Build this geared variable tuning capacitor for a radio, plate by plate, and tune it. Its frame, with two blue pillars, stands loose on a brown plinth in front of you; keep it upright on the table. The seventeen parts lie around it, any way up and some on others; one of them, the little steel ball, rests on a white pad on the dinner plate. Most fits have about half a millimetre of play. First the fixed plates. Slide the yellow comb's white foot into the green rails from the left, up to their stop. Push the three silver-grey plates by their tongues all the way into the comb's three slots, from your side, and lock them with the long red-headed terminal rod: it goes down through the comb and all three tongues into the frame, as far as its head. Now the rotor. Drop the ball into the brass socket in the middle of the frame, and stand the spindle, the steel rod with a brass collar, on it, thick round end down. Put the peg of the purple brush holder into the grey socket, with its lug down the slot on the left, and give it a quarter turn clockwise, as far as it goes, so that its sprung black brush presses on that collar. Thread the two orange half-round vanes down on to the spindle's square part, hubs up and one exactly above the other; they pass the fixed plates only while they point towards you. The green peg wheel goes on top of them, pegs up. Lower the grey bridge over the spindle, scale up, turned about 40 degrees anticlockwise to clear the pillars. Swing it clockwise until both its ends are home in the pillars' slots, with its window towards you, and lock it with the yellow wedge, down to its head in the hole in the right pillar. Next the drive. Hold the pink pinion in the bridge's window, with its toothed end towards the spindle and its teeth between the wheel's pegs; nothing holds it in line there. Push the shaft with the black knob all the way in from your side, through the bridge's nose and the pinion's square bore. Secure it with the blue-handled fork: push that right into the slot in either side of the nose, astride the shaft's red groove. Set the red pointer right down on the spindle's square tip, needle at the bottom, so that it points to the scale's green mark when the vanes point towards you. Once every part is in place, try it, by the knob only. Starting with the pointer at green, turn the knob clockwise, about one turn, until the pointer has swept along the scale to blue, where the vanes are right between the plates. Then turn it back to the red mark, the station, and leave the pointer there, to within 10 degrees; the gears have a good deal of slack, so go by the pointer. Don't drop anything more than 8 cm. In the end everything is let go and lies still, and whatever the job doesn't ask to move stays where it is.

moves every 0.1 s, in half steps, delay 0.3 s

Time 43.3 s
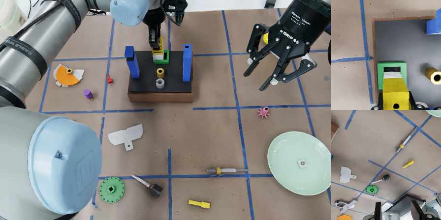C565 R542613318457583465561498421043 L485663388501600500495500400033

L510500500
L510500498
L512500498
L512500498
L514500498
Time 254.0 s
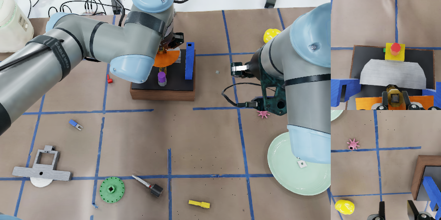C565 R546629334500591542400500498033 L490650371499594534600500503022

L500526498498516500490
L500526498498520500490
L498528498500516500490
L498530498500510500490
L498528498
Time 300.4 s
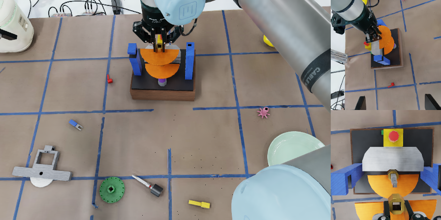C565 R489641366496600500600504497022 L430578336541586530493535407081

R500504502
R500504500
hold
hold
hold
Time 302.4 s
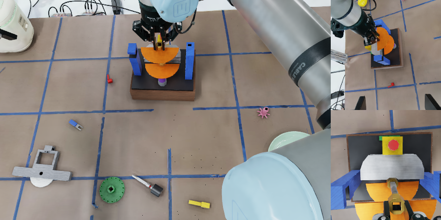C565 R489644369500600500600500496022 L430578336541586530493535407081

R502522500
R502524500
R502526500
R502522500
R502524500
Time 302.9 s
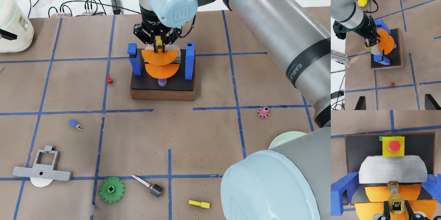C565 R489648370500600500600500496022 L430578336541586530493535407081

R502526500
R502520500
R502522500
R502524500
R502522500
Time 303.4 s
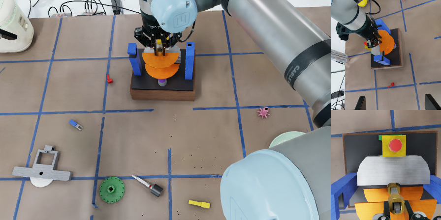C565 R489651369500600500600500496022 L430578336541586530493535407081

R502522502
R502522502
R502522502500502500490
R502516500
R502516500
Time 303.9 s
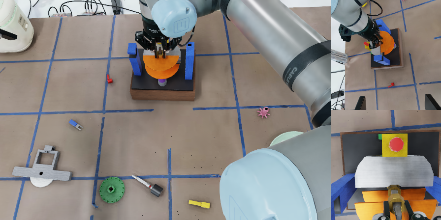C565 R489654369500600500600500496022 L430578336541586530493535407081

R502514500
R502516500
R502516502
R502514502
R502512502
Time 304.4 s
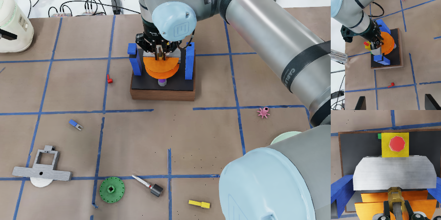C565 R489657369500600500600500495022 L430578336541586530493535407081

R504512500
R504512500
R502512500
R502510500
R502510502
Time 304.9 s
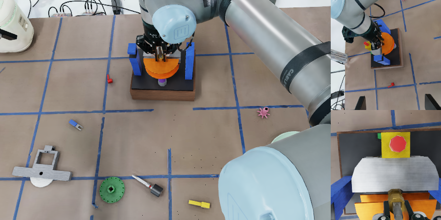C565 R489659369500600500600500495022 L430578336541586530493535407081

R502510500
R502508500
R502508500
R502508502
R502510502
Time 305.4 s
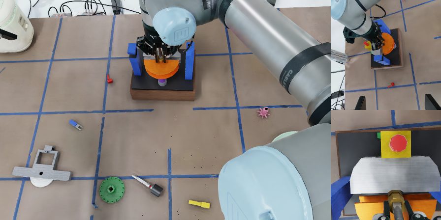C565 R489660369500600500600500495022 L430578336541586530493535407081

R502510502
R502510500
R502508500
R502506500
R502504500
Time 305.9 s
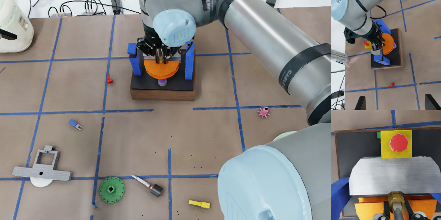C565 R489661369500600500600500495022 L430578336541586530493535407081

hold
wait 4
R502502500500500500514
R502502500500500500508
R502502500500500500508
R502502500500500500508
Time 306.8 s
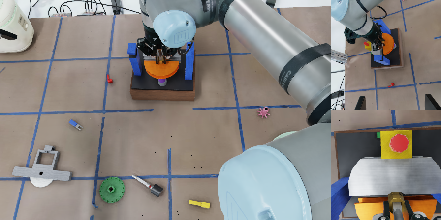C565 R489662369500600500600501495022 L430578336541586530493535407081

R502502500500500500506
hold
hold
hold
hold
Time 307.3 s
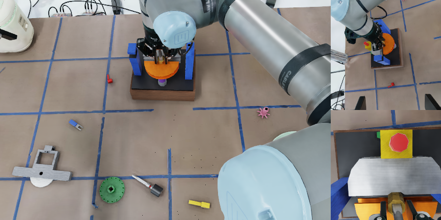C565 R489662369500600500600500495030 L430578336541586530493535407081

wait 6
R500494500
R500488500
R500468500
R500450500
R500428500
R500412500
R498400494
R496394488500496500500
R485394462500484500500
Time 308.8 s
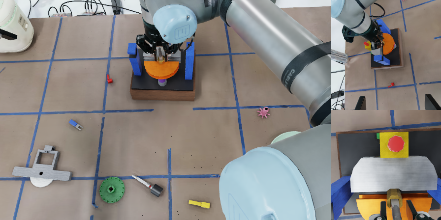C565 R489657369500600500600500495030 L430578336541586530493535407081

R475394437500474500500
R464398411500462500500
R456402393500454500500
R460420401500456500500
R466438415500462500500
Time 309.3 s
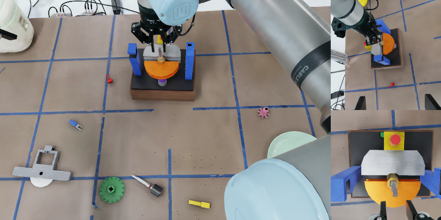C565 R488642366500600500600500500030 L430578336541586530493535407081

R477460440500474500500
R485476462500484500500
R492488478500492500500
R496494488
R496496494
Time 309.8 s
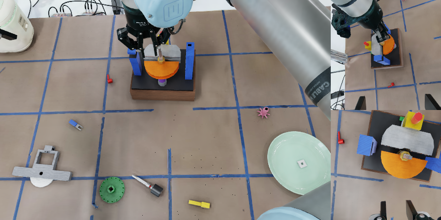C565 R483631353499600500598500520030 L430578336541586530493535407081

R498498496
hold
hold
hold
hold
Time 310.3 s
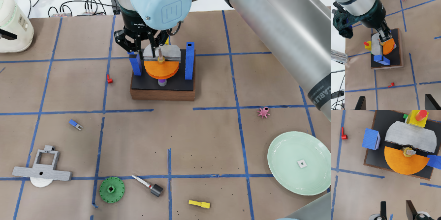C565 R482629351499600500597500523030 L430578336541586530493535407081

R490510492500498500500
R463536467500492500500
R426574426500482500500
R387618374500472500500
R360656317500462500500
R385632342500468500500
R382652302500464500500
R419612350500472500500
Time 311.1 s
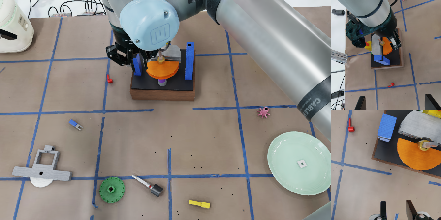C565 R474637343500600500596500529030 L430578336541586530493535407081

R416634308500466500500
R423650270500462500500
R442622307500468500500
R453630281500466500500
R469626281500466500500
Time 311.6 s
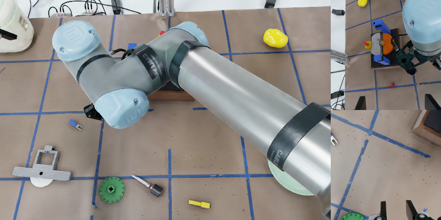C565 R458658316500600500589501546030 L430578336541586530493535407081

R484616286500468500500
R492594324502472500500
R499564378502480500500
R502538428502488500500
R501520464500494500500
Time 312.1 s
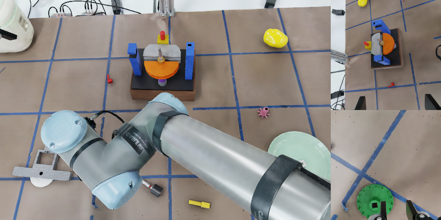C565 R450678283500600499580501561030 L430578336541586530493535407081

R502508484
R500504494
hold
hold
hold
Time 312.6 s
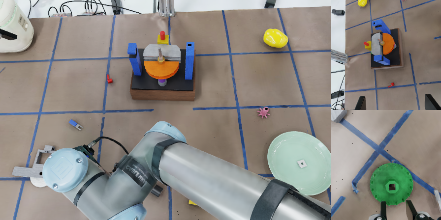C565 R450684271500600500575500566030 L430578336541586530493535407081

hold
R496508504
R492518508
R490524512
R490522510
R490524510
R492524510
R492524510
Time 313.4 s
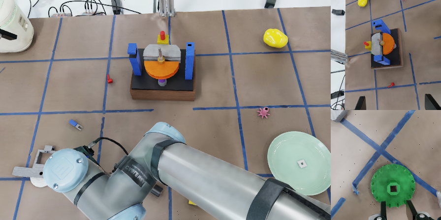C565 R450685272500600500575500566030 L430578336541586530493535407081

R492524512
R492524512
R494522510
R496518508
R498516506
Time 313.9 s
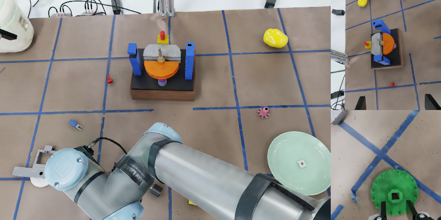C565 R448689273500600500575500566030 L430578336541586530493535407081

R498516506
R498516504
R500516504
R500514502
R500514502
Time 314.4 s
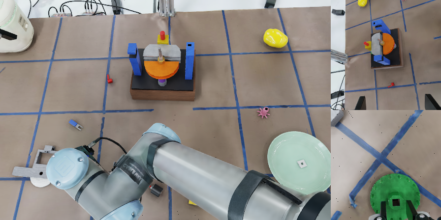C565 R448691274500600500575500566030 L430578336541586530493535407081

R502514502
R502512502
R502512502
R502512502
R502510502
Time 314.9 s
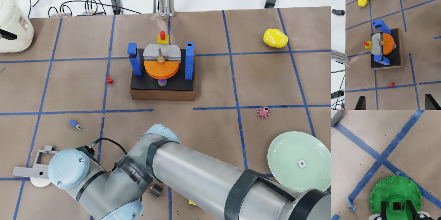C565 R447693274500600500575501566030 L430578336541586530493535407081

R502510502
R502510502
R502512502
R502512502
R502512500
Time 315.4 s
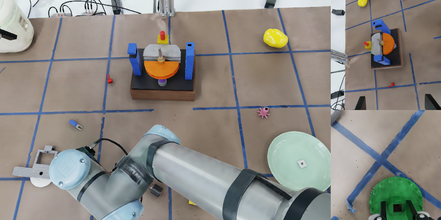C565 R447694274500600500575501566030 L430578336541586530493535407081

R502512500
R502510500
R502508502
R502504502
R502504502
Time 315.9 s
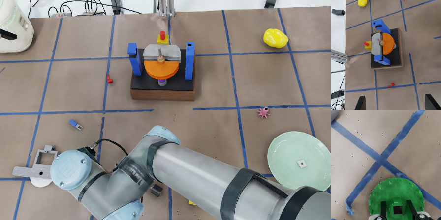C565 R447696274500600500575501566030 L430578336541586530493535407081

hold
hold
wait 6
R500498498500502500480
R500498498500502500480
R500498498500502500480
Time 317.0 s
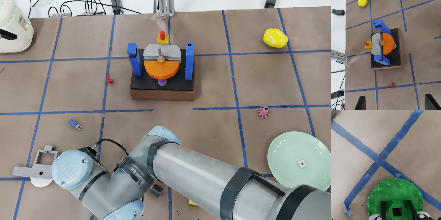C565 R448697274500600499575500566030 L430578336541586530493535407081

hold
R500498500500500500488
R500498500500500500488
R500498500500498500488
hold
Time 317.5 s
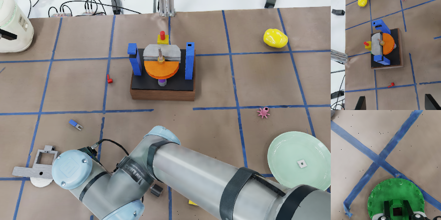C565 R448697274500600499576500565022 L430578336541586530493535407081

hold
hold
hold
hold
hold
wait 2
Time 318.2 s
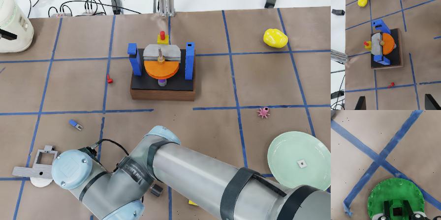C565 R448696274500600499575500566022 L430578336541586530493535407081

R498490500
R498482500
R502454506
R504428512500498500490
R517410540500490500490
R529400567500482500490
R542398597500474500490
R551398619500468500490
R557398633500464500490
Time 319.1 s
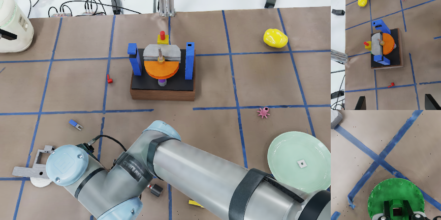C565 R448689276500600499574500567022 L430578336541586530493535407081

R561398639500460500490
R548424607500470500490
R548424609500468500490
R550422613500468500490
R555414625500466500490
